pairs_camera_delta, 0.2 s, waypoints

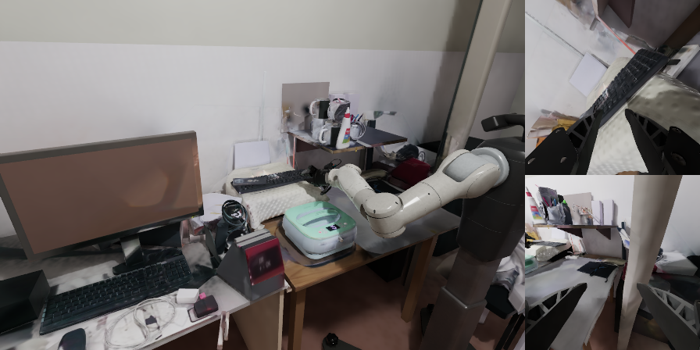R 1104 -33 1307, -65 -4 76, 74 -27 62, 82. L 203 12 1307, -59 0 81, 61 66 44, 37. Camera 744, 0 -92 -40

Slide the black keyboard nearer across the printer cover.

L: position x=+100 y=-2 z=+32 rotation rx=-13.8 ry=-5.3 rz=+21.1 grip=-1
